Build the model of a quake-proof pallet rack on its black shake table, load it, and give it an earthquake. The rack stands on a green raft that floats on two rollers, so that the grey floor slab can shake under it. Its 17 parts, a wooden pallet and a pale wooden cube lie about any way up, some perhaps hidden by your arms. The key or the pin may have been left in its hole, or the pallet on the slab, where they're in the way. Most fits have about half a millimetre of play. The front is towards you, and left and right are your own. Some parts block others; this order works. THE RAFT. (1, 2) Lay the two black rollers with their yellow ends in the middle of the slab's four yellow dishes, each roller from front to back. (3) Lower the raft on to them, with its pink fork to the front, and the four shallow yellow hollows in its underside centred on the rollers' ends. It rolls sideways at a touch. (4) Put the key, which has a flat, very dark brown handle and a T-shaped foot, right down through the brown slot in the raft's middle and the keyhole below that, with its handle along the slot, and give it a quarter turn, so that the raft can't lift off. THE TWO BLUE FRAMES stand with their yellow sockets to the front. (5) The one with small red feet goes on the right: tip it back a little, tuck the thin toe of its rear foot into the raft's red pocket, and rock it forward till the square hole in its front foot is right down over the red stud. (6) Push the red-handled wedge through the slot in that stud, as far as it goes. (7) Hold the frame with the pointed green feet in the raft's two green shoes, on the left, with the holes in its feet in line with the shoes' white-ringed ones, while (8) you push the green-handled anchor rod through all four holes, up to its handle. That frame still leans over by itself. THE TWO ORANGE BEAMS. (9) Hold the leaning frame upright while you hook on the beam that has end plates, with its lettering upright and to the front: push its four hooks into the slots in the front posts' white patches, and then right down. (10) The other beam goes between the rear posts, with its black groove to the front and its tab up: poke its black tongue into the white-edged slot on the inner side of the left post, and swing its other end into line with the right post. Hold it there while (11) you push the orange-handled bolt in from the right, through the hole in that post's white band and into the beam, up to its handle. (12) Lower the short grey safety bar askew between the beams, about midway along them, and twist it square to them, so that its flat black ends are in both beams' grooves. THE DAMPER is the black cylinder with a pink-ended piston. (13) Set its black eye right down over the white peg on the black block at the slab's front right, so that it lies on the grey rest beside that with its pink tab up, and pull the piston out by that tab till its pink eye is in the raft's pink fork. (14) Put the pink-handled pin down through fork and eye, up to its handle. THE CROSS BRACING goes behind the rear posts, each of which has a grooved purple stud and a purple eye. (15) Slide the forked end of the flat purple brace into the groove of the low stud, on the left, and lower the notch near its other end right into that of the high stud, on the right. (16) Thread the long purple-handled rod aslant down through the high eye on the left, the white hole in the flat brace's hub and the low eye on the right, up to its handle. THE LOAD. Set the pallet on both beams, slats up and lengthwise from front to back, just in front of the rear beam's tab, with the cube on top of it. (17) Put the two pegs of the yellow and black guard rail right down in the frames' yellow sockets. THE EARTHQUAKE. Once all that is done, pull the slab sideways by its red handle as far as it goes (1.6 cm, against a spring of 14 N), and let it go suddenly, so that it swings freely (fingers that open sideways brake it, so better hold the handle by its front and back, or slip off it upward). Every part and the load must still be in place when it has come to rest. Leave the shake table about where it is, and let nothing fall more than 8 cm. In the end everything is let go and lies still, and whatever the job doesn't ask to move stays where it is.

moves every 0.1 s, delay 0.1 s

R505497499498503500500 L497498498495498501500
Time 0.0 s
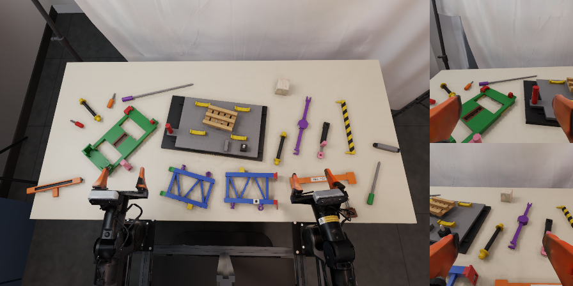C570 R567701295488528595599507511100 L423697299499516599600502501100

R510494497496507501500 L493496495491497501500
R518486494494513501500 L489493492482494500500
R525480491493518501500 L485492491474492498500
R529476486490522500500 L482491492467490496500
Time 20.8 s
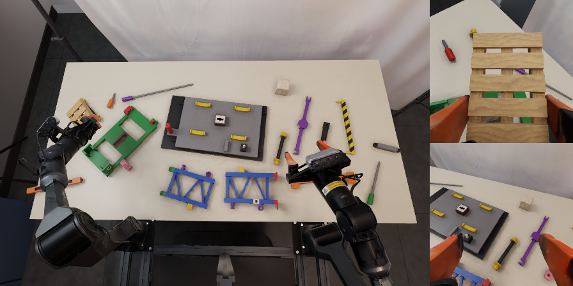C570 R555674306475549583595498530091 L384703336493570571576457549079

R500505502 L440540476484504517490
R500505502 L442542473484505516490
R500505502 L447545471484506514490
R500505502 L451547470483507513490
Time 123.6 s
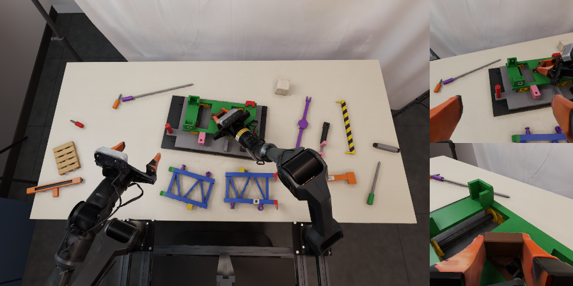C570 R496725358442536573579502562038 L442676306524551583596501471098

R497496501502478501490
R497497501502478501490
R497497501502477500490
R497497501502476500490
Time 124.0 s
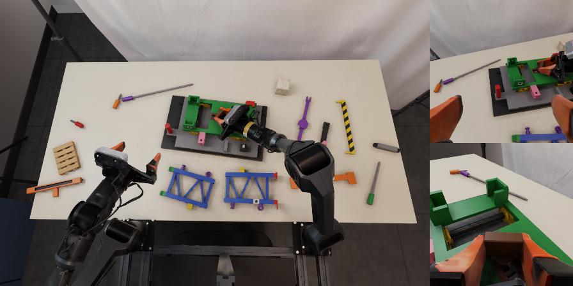C570 R495725358424536554559502581038 L442676306524551583596501471098

R498497500502475500490
R499497500502475500490
R499497500502477500490
R499497500502478500490
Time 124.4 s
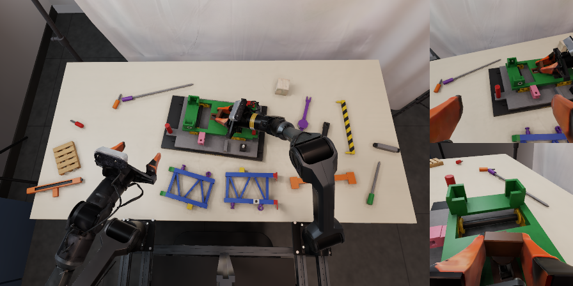C570 R495725358412536532534502594038 L442676306524551583596501471098

R499499499501483500490
R499501497500487500490
R499501498500492500490
R499500498500496500490
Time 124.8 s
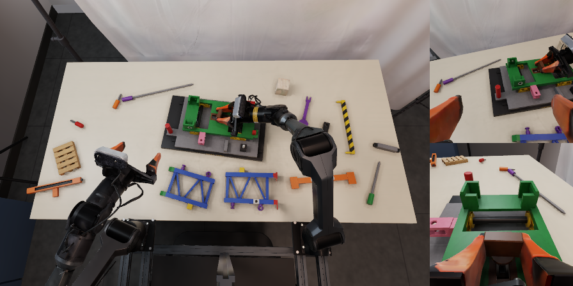C570 R495725357408536515517502599038 L442676306524551583596501471098

hold
R498500499
R498500499
R498500499
R498500499
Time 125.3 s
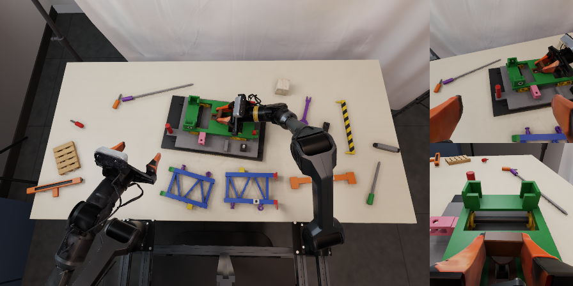C570 R495725357408536514515502599038 L442676306524551583596501471098

hold
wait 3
R499499500
R500498501
R500498501500500501514
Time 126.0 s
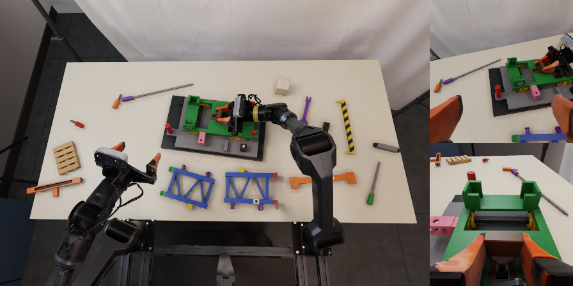C570 R495725357408536513515502599038 L442676306524551583596501471098

R500498501500500501514
R500498501500500501512
R500493501
R499488502
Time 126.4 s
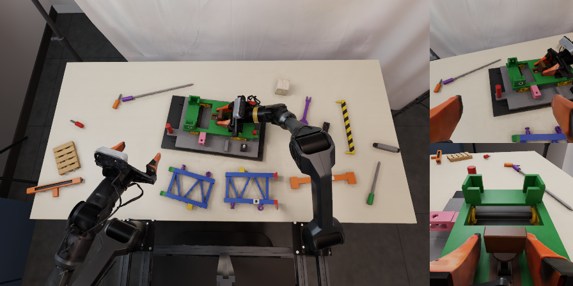C570 R495728357408537512514504599050 L442676306524551583596501471098

R499488503502501502500
R499488503
R499489502
R499490502
R500494501
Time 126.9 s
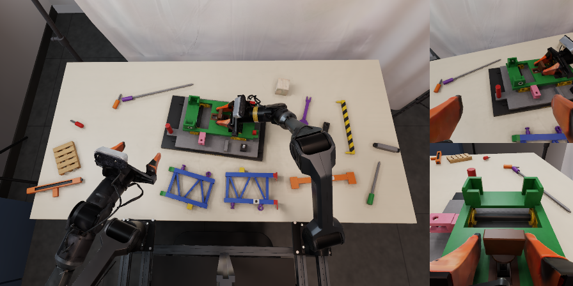C570 R495726357408536512514503599050 L442676306524551583596501471098

R500497500
hold
hold
hold
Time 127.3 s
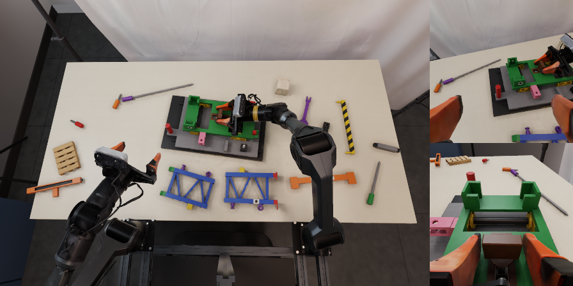C570 R495725357408536513515502599050 L442676306524551583596501471098

hold
R508497497501499500500
R516492494
R525489497501503499500 L506506501497503502460
R529487501501507499500 L512512502494506503460
R522485502502514497500 L525518501491512506460
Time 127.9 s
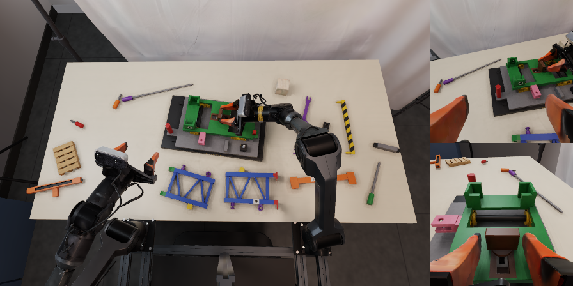C570 R500722356408536515517503598050 L442676307525551582595502470074

R515483502502521496500 L537521500489518507480
R515479500502528493500 L547527496487522509492
R519476497502532492500 L552533494486525511500
R526474490502532490500 L555535492487526511500
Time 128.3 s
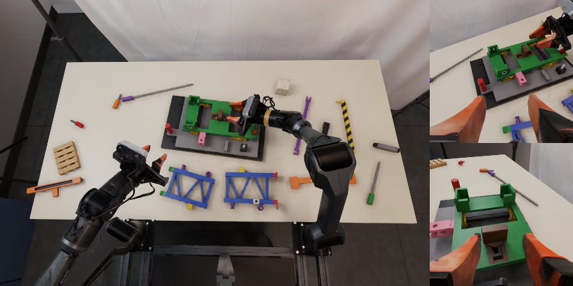C570 R506715356416539538541500591050 L454684306534563570588505452044

R531474485502531490500 L557533492488526511500
R537474478501529490500 L559531491490525510500
R540475473500526490500 L560530490491525509500
R543477468499523492500 L560530488492524508500
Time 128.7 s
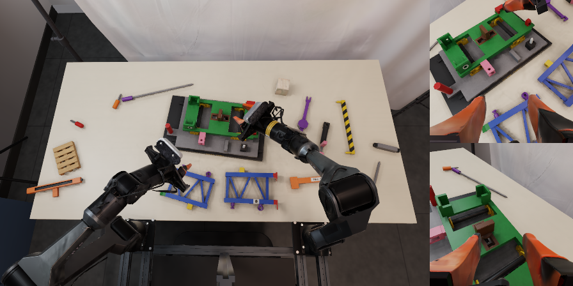C570 R516704349438545564569492572050 L471696303542577548569507428044

R543478465499521493500 L560531487493524508500
R544479462498519494500 L560531485494524507500
R544479460497518495500 L560532483495523506500
R544479459496516497500 L558534480496523505500
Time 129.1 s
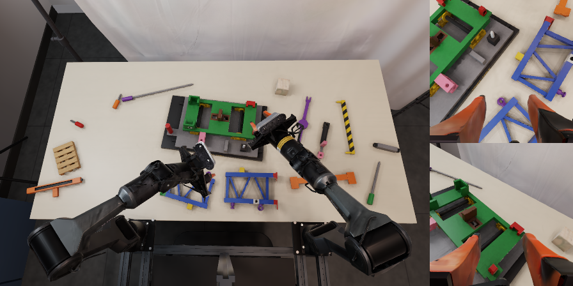C570 R530695338458548577584487553050 L490707299544585528546506412044

R544479458496516499500 L557535477497522505500
R542479456495514501500 L554536473497522505500
R541479456495513502500 L551536470498522505500
R533478458496509503500 L544534470499520504500
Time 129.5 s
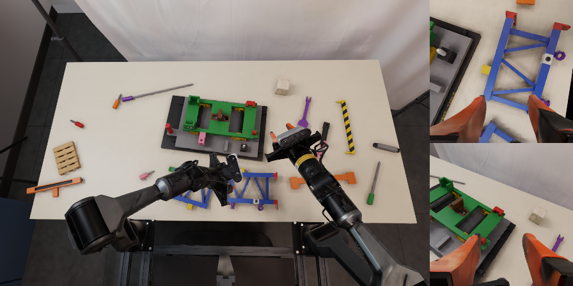C570 R545685324472549582592490538050 L507719291543589514522504403044

R527478461497507504500 L538532470499518504500
R519482466497504503500 L530527474499515503500
R514483470498503502500 L524523477499513502500
R510486479 L514517482499509502500
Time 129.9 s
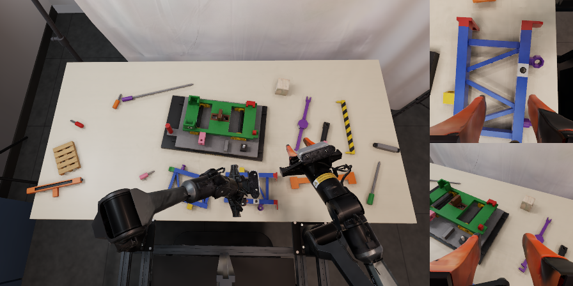C570 R553678310475550583595497531050 L518730283540591504502503400044

R508489487500502501500 L506513486498506502500
R505493494 L503508491499504501500
R502495498 L502504494
R501496500 L502502495
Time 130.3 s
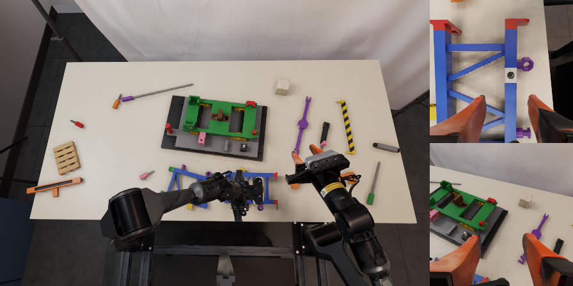C570 R555676305476550583596499529050 L520733279539592501496503400044

R501496501 L501502496
R501496501 L501502496
R501496501 L501502497
R500496501 L501502497
R500498501 L500501498
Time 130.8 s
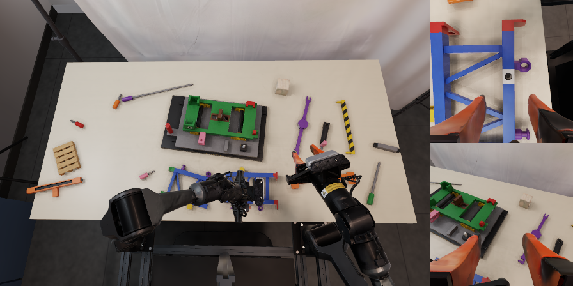C570 R555675305476550583596499529050 L520734279539592500495502400044

hold
hold
hold
hold
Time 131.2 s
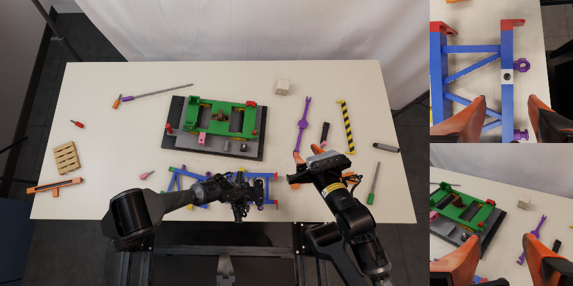C570 R556675305476549584596498529050 L521734278539592500495502400044

L504507499
L507513499
L510519499
L513520500
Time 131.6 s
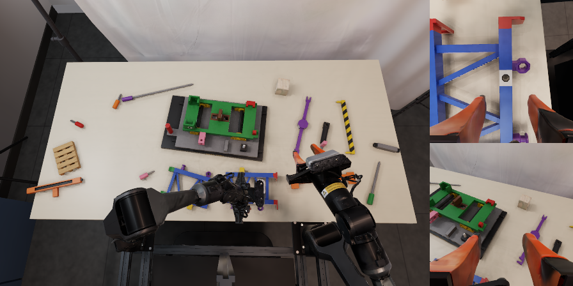C570 R556675305476549584596498529050 L521736278538592499495502400044

L512517501
L510514501
L506508501
L504503501
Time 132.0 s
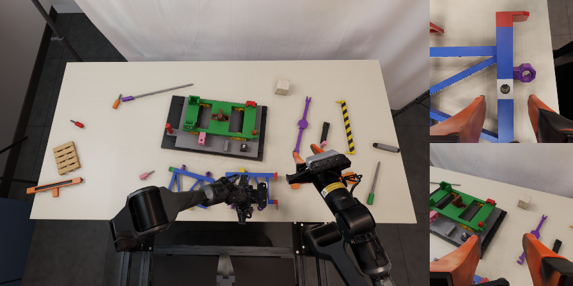C570 R556675306476550584596498529050 L524743277538592499494502400044

L503499502
L502499502
L502499501500499500460
L501499501500499500460
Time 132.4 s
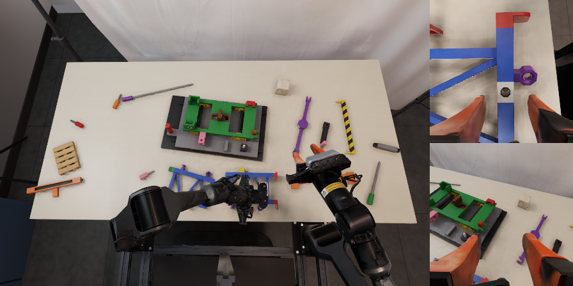C570 R556675306476550584596498529050 L525743277539592500494502400036

L501499501500499500471
L500500501500500500485
L500500501500500500485
L500500500500500500485
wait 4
L499490500
L497481501
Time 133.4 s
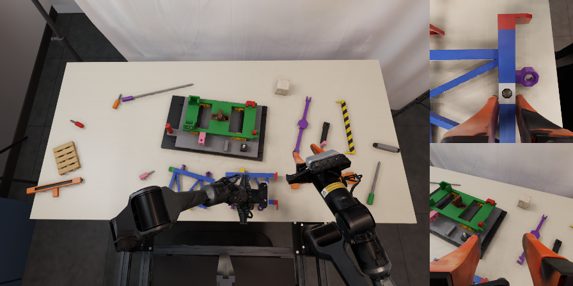C570 R556675306476550584596498529050 L525743278539592500495502400016

L496470502499498501490
L496460504498496500490
L495456508491484498490
L492458512485473496490
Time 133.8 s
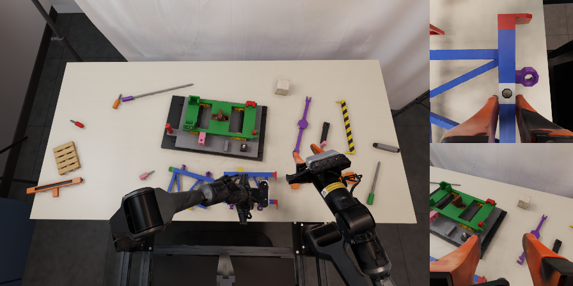C570 R556675306476550584596498529050 L524737277536593498498499400016

L487463515479463496490
L484466516476458497490
L484468517474456496490
L484469517473456496490
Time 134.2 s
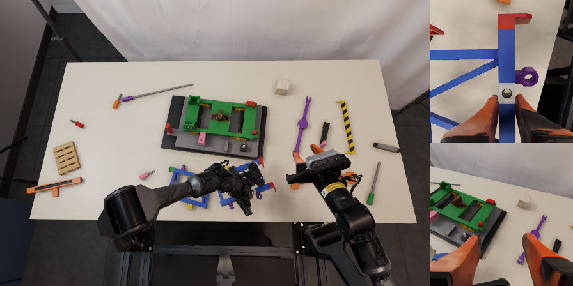C570 R556675306476550584596498529050 L520726282540591494537478410016

L485470518473456494490
L485470519474457493490
L485470521474457493490
L485470522474457492490
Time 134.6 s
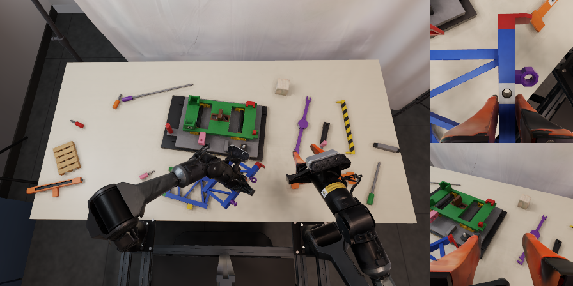C570 R556675306476550584596498529050 L517719288547588491569457442016

L485471524473457491490
L485471525473457490490
L484472526473458489490
L483473526473458489490
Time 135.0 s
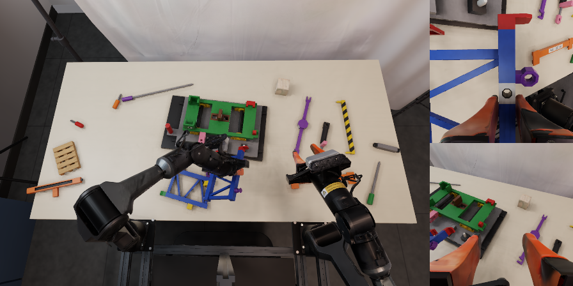C570 R556675306476550584596498529050 L512710299559581494581441502016

L482473527472458488490
L481474528472459487490
L479474529472459486490
L478475529472460485490
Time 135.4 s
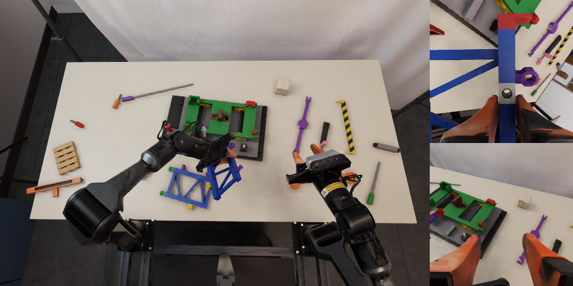C570 R556675306476550584596498529050 L507703310568573503560441554016

R492506500496498502500 L477475528471460483490
R485512499493496504500 L477474528471461482490
R471515496489494507500 L476474526471463481490
R460515493486492509500 L476474525471464480490
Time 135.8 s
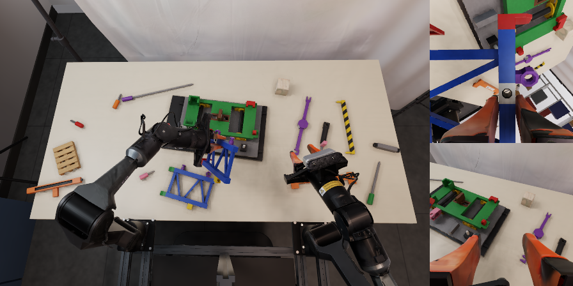C570 R553677306473553580595501531050 L499696322575564515518458589016

R449503491487490509500 L478475521473468480490
R442491490490488508500 L481475518475472480490
R437478490493488507500 L484477513479478481490
R437472491495489507500 L487478510482482483490
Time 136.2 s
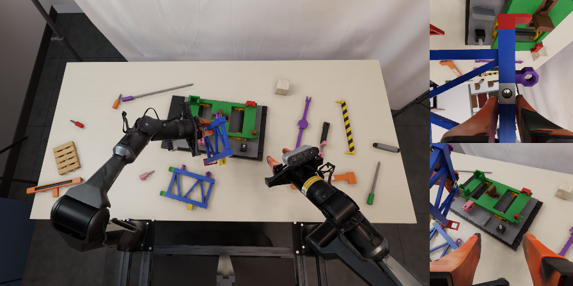C570 R535677303457560568589514543050 L491691331578556527478485596016

R437472494495492506500 L492481508488487487490
R437475496495494505500 L496485507492490490490
R444487503493499502500 L499487504496495493490
R451497509492503501500 L500488502498497495490
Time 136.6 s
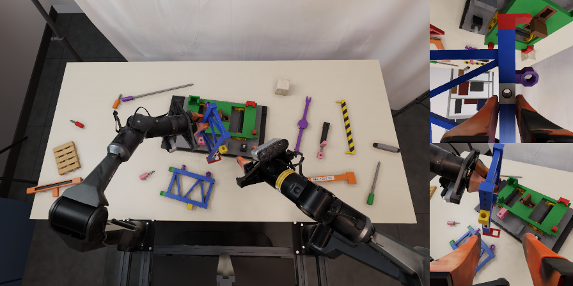C570 R516669301447560560583522551050 L488688335579552531463500593016

R467510516491507499500 L501489501500498496490
R479518520490509498500 L501490500500499497490
R490516516493508499500 L501491500500499497490
R496512512495506500500 L501491500500499497490
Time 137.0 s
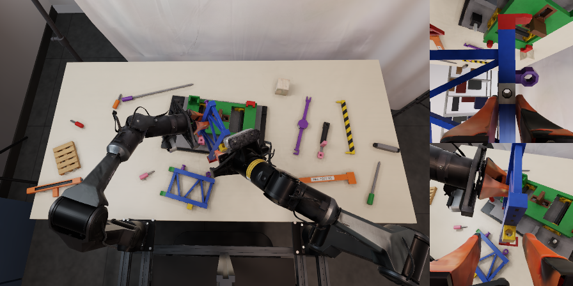C570 R500672306451567556586526544050 L488688336580551532461502592016

R500505506497504501500 L501492499
R501500504 L501493499
R501498502 L500495499
R501499501 L500497499
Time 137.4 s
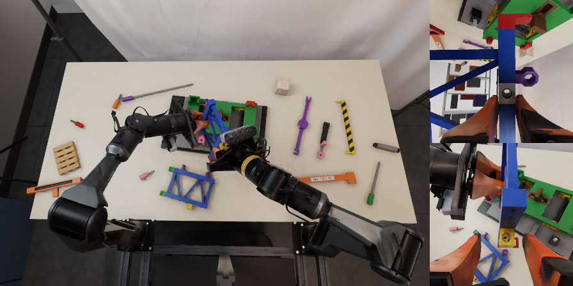C570 R500674308453569555587527540050 L488686336580549533460503592016

hold
hold
hold
hold
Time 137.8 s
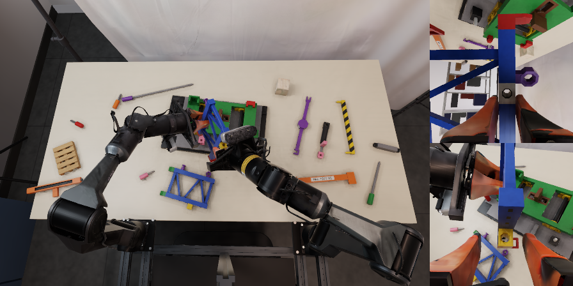C570 R500674308453569555588528540050 L488685336581549533460503592016

R499508504499499500500
R497516507
R493521511
R490523512
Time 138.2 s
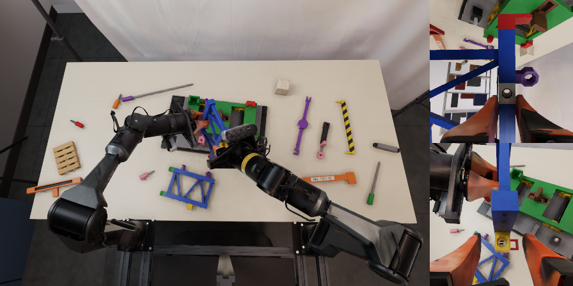C570 R500675309453569555588529538050 L488685335581549533460503592016

R489516512500499500500
R489510511500499502500
R492505506
R495501503
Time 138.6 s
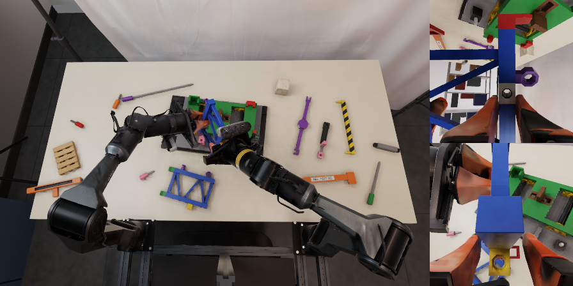C570 R497681314453570554588530538050 L488685335581549533460503592016

R497499501
R498499501
R498499500502499500460
R498499500502499500460
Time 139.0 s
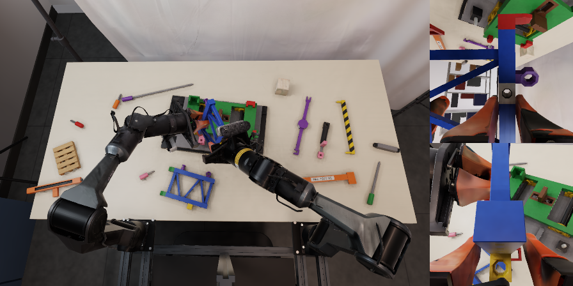C570 R496681314452569554587531538043 L488685335581549533460503592016

R498500500501499500465
R500501500501499499484
R500501500500500499484
R500501500500500499484
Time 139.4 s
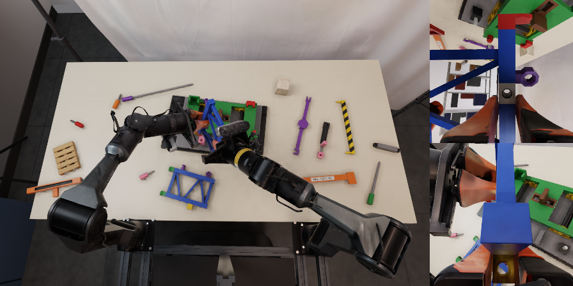C570 R496681314452568555587531539018 L488685336581549533460503592016

hold
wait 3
L500500500500500500514
L501500500500500500514
L501501500500500500511
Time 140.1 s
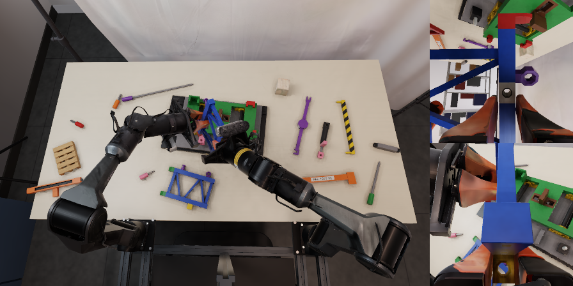C570 R496681314452569554587530538018 L488685336581549533460503592022

R500497499 L500503500
R499494499 L499504500
R499494499 L499504500
R500495500 L500504500
R500495500 L500504500
R499495500 L499503500
R499496500 L499503500
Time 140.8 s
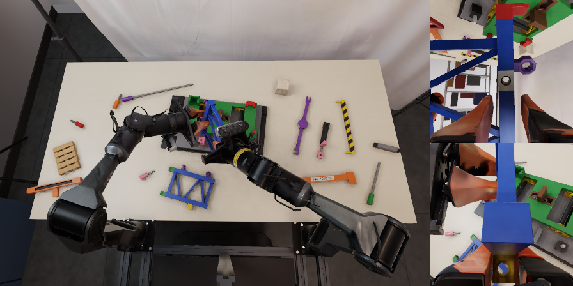C570 R496682314453570554588529538018 L488684336581548533460503592028

R499497500 L499503500
R499498500
R499498500
hold
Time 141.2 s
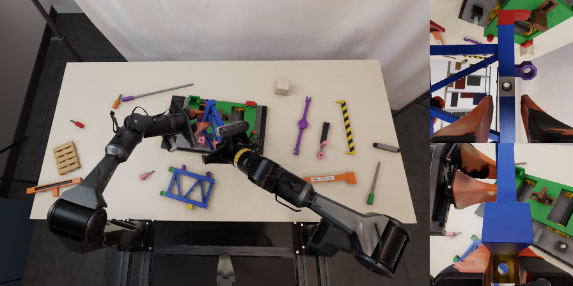C570 R496682314453569554588530538018 L488685335581549533460504592028

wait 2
L494500497500501501500
L488499493499501502500
L480493488
L475486484
R505500507500503498490 L475485482506505506500
R510500514499506497490 L477488482513508510500
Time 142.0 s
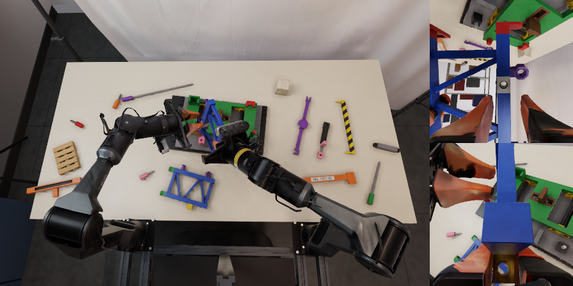C570 R496681314453569554587530538018 L481683333580550534460502592028

R522505528497513493490 L479494481522512519500
R532513541495520490490 L480497481529515525500
R542522548492525486490 L479499481533518529500
R548526551491527484490 L478500482535519531500
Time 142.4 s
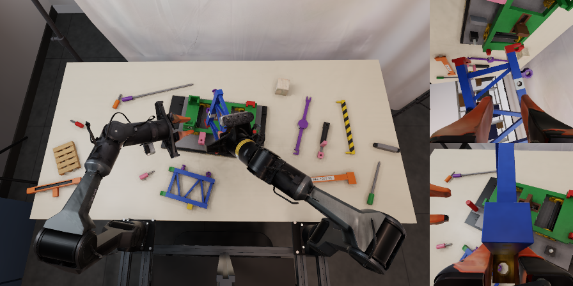C570 R501681323463572559593526526018 L474680327574556536474475593028

R549523547490526484490 L478501483535520532500
R548519543490525484490 L478500483535521533500
R544516535492521486490 L477499484534521534500
R540515529493518488490 L477499485534522534500
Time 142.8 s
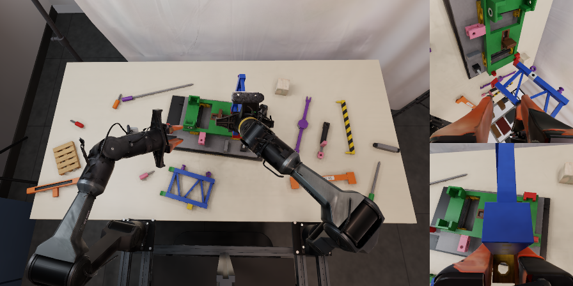C570 R514686338490580559599513499018 L468681321562565544509438578028

R529523519494512491490 L476498486533522535500
R520531512495508493490 L476497487533522535500
R511533504496505496490 L476495488532521536500
R506531500496503498490 L476494489532521536500
